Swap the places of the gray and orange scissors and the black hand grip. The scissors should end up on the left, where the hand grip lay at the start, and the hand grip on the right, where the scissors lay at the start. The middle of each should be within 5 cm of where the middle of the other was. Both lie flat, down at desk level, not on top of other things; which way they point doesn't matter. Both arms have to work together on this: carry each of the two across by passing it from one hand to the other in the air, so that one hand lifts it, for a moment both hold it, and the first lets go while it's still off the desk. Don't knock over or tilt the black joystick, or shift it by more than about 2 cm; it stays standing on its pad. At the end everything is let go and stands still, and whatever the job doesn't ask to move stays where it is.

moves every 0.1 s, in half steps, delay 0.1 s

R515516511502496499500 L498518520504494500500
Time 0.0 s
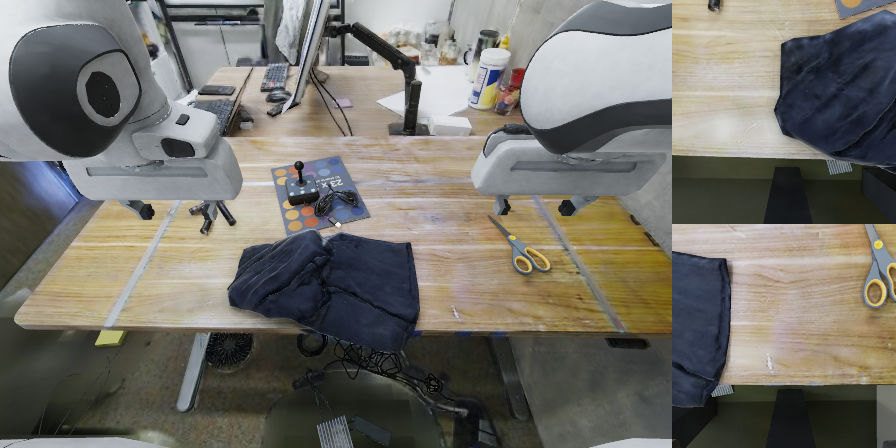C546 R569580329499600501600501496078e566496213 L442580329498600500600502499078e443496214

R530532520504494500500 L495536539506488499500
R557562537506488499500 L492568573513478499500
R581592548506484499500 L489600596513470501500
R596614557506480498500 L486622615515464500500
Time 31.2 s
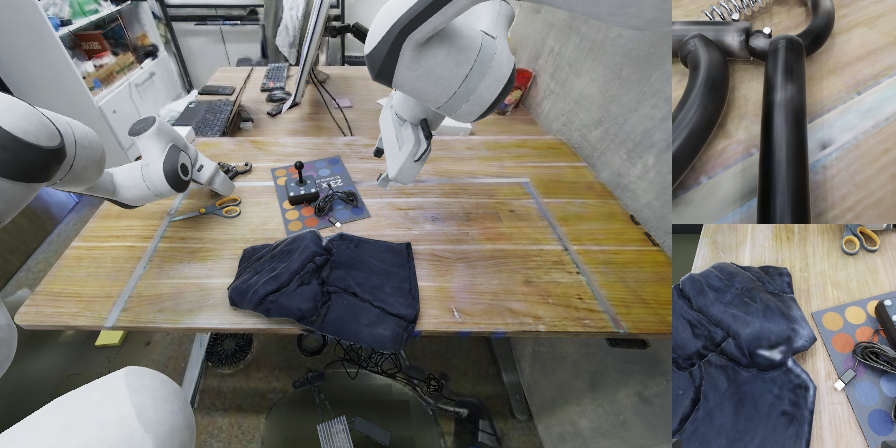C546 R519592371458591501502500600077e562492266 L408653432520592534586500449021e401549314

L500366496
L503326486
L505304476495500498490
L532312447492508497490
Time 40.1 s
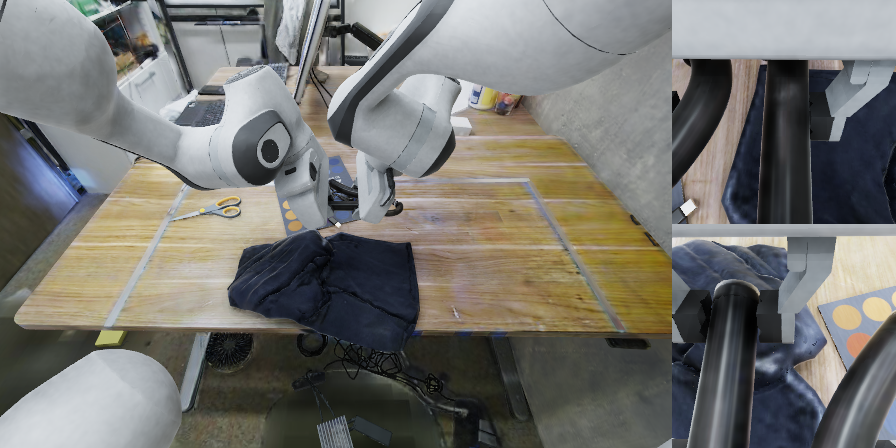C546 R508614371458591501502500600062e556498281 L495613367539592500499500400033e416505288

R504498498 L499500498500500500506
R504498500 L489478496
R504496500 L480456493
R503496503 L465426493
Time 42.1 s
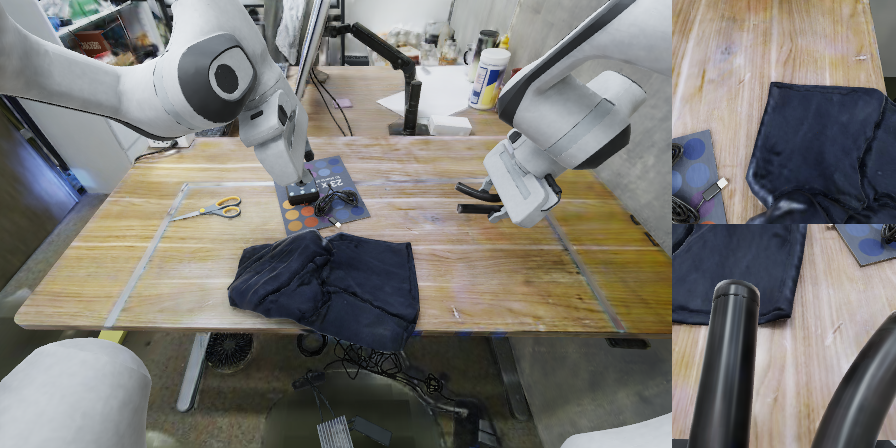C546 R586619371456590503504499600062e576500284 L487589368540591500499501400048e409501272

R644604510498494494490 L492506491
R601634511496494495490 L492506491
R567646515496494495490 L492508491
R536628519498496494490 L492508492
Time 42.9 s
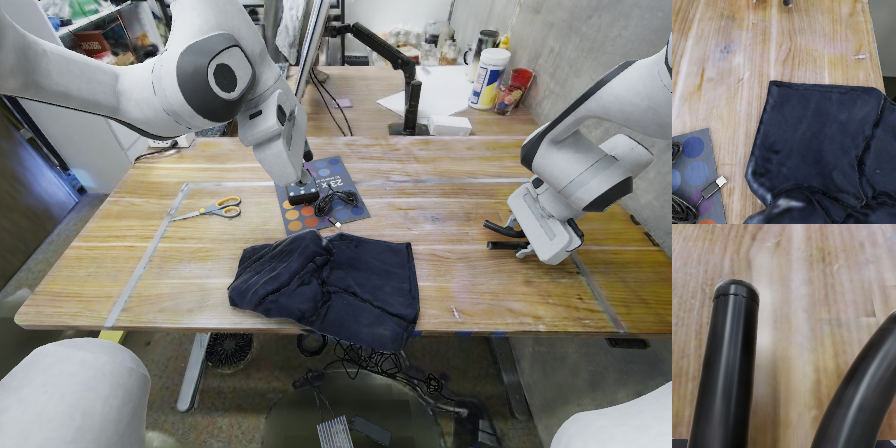C546 R604649371457590499501502600062e586515302 L486589368540592500499500400049e408501272

R515520515 L495508493
R516510513 L495508493
R514504513 L495506493
R514502512 L496506495
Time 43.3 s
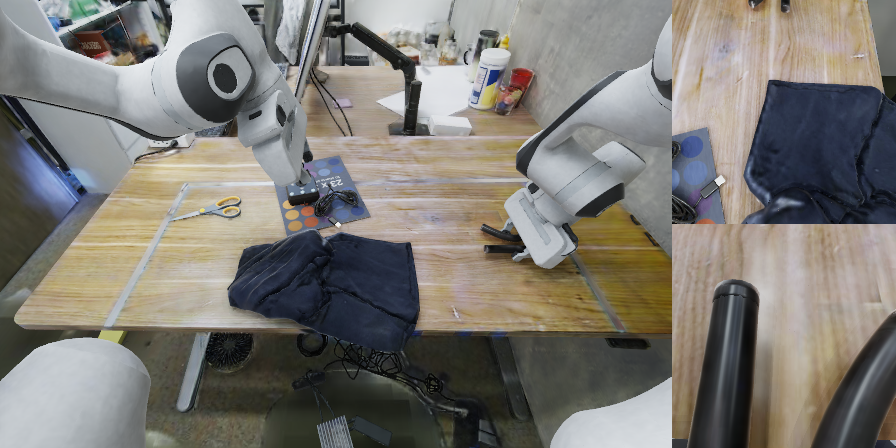C546 R604652371456590499501502600062e587517304 L486589367540592500499500400049e408501272

R512500512 L498504496
R512500512
R514500512
R514500512
R514500512
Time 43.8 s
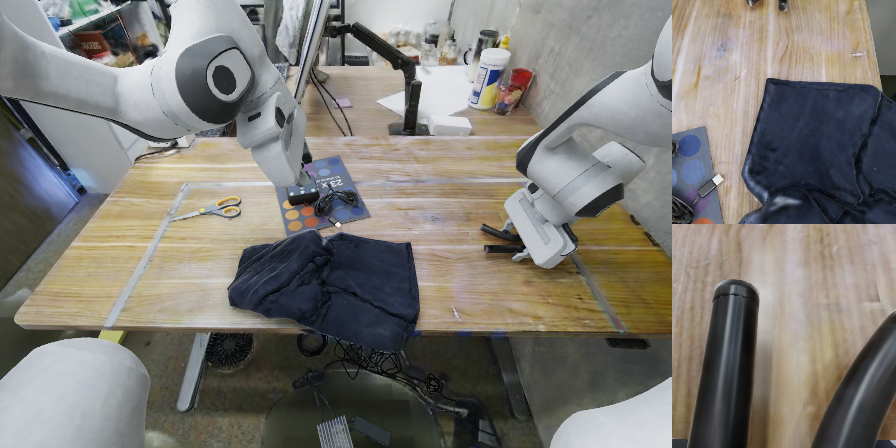C546 R604652371457590499501502600062e587517304 L486589367540592499499500400049e408501272

R510500509
R507502506
R503502503
hold
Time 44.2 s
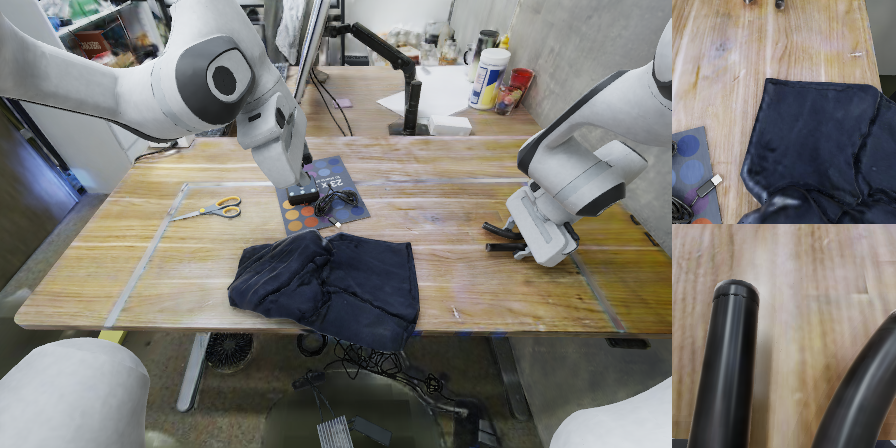C546 R605652373457591501502500600062e587518304 L486590366540592499499500400049e408501272

hold
hold
R502500499500500500517
R502500499500500500517
R502498499500500500517
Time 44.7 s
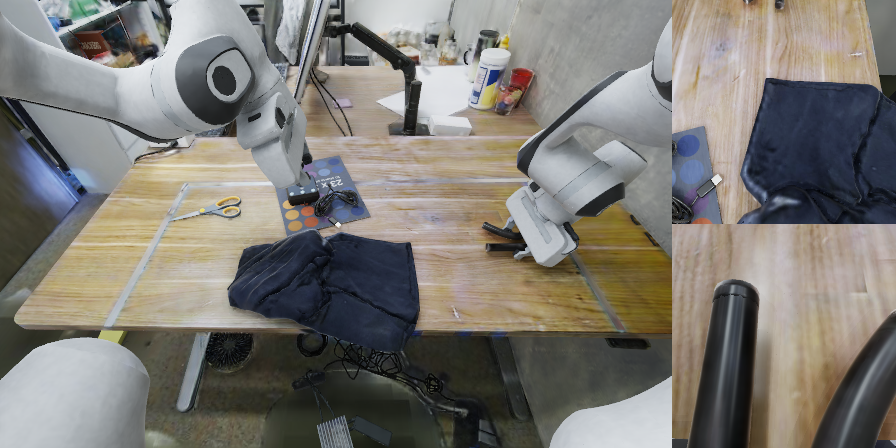C546 R605652373458591501502500600069e587518304 L486590366540592499499500400049e408501272

hold
R507482497
R514466496
R527434491
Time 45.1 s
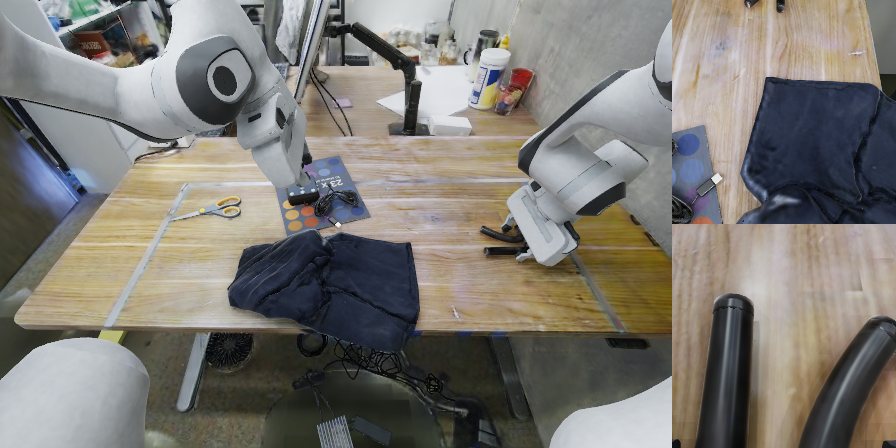C546 R606652373458591501502499600078e588517304 L486590366539592499499500400049e409501272

R536402482
R539366464
R538340447
R528344434
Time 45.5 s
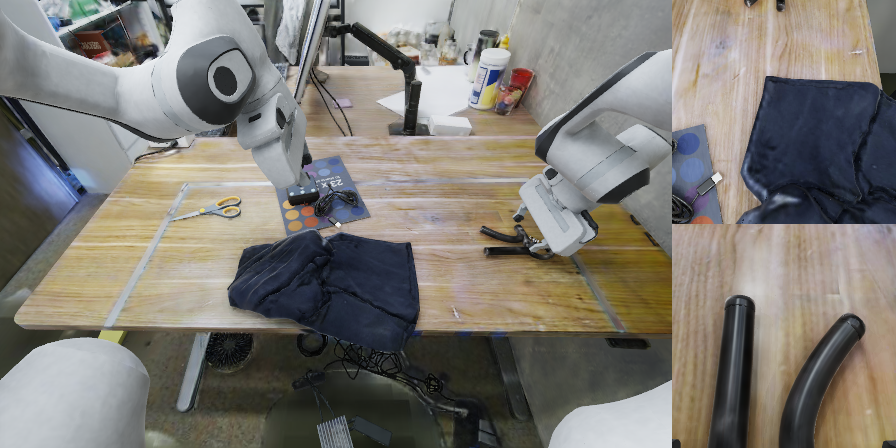C546 R612642374457590502501498600078e588513299 L486590366539592499499500400049e409501271

R515358424493502499500
R503388425493502499500
R494412431491502499500
R489446444491502499500
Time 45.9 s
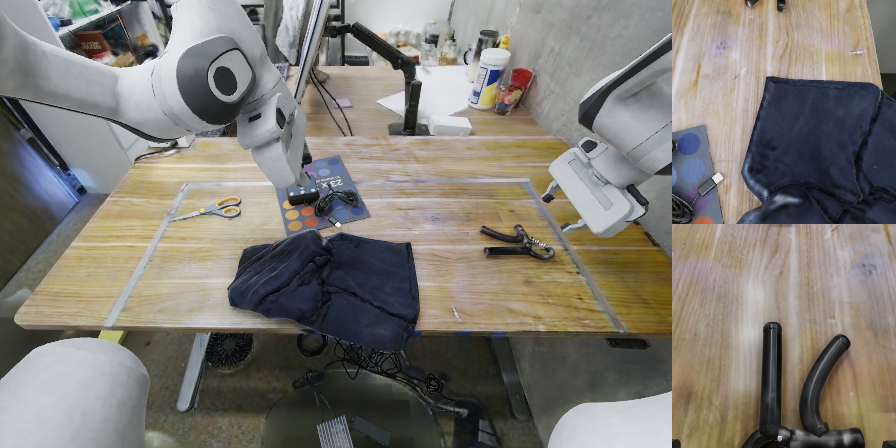C546 R618621368457590503500496600078e586504288 L486590367539592500499500400049e409501271

R487470455491502499500
R489486463491502499500
R490492467491502499500
R491490469491502499500
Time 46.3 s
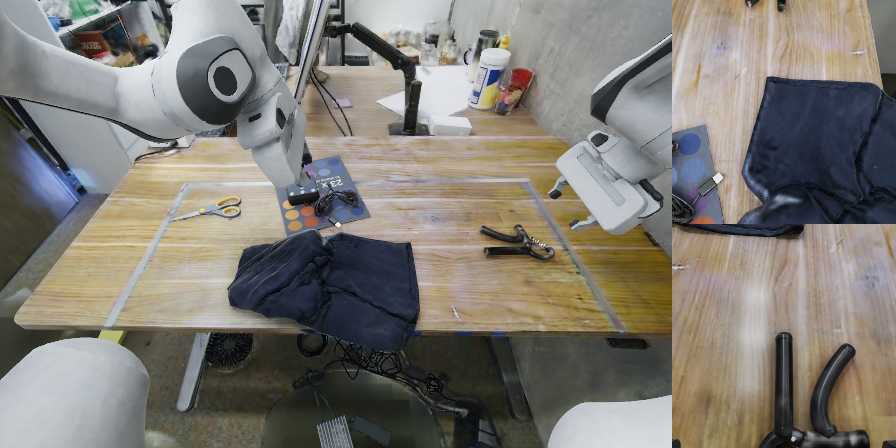C546 R617618366457590503500497600078e585501284 L486590367539592500499500400049e409501271

R492488471493502499500
R492488471493502499500
R492488471493502499500
R492488471493502499500
R492488471493502499500
R492486475493502499500
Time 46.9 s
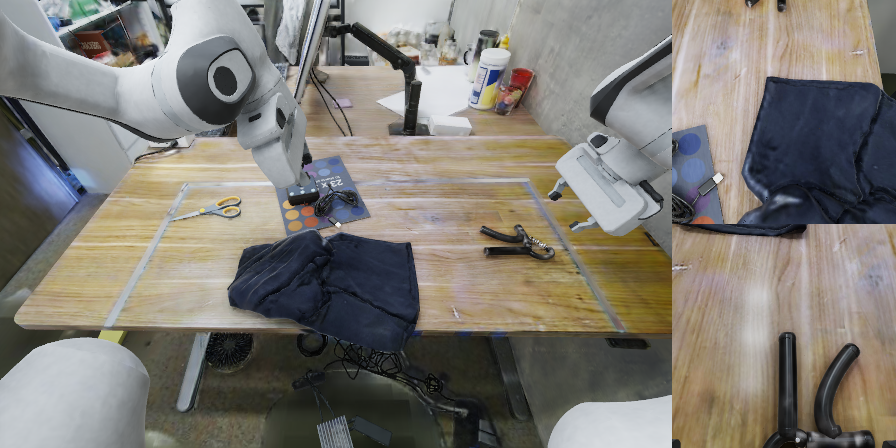C546 R617619365457590502500498600078e585501284 L486590367539592500499500400049e409501271

R492486482
R493490490
R496494495
R497498497
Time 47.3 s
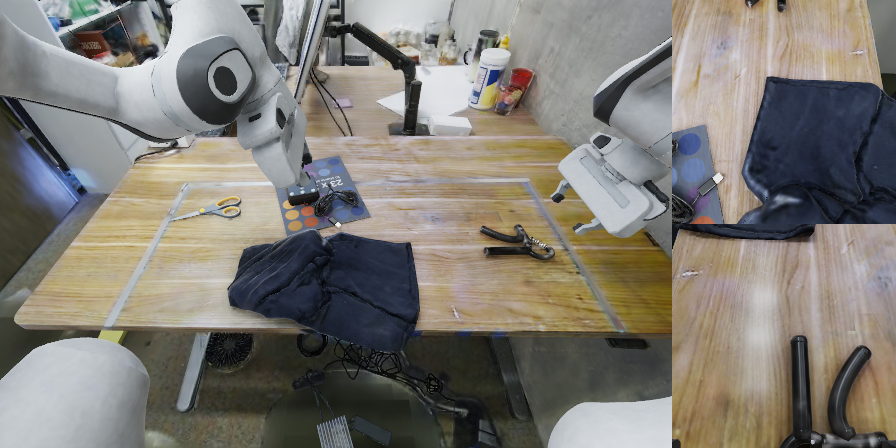C546 R616617363457591501501500600078e585500282 L486590367539592500499500400049e409501271

hold
hold
hold
hold
hold
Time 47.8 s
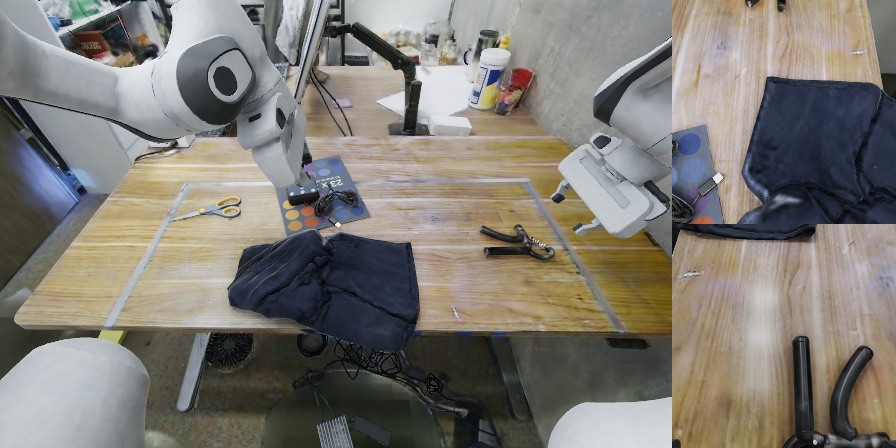C546 R616617362458591500501500600078e584500282 L486590367539592500499500400049e409501271

hold
hold
hold
hold
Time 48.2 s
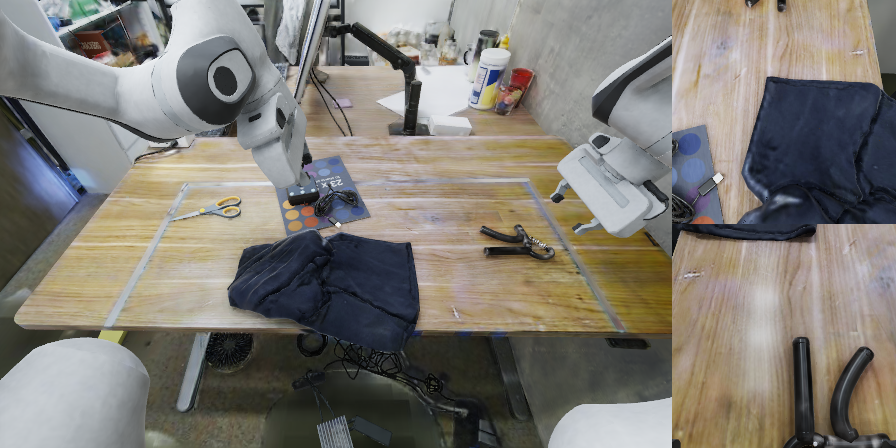C546 R616617363458591500501500600078e584500282 L486590367539592500499500400049e409501271

hold
hold
hold
hold
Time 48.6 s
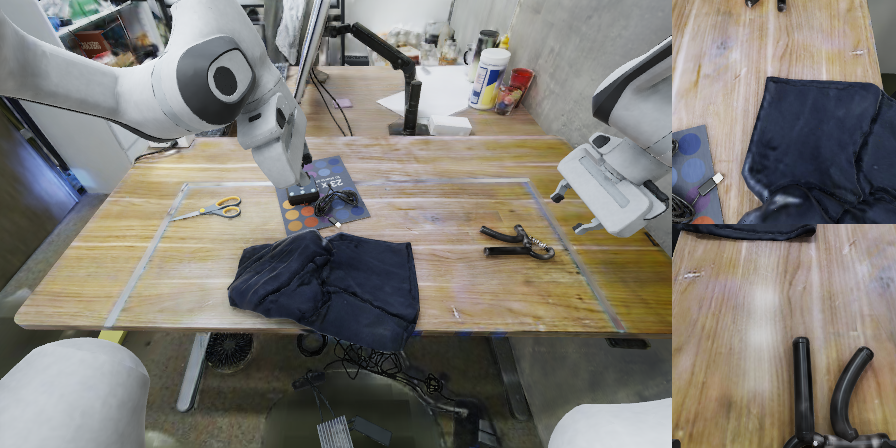C546 R616617363458591500501500600078e584500282 L486590367539592500499500400049e409501271

done
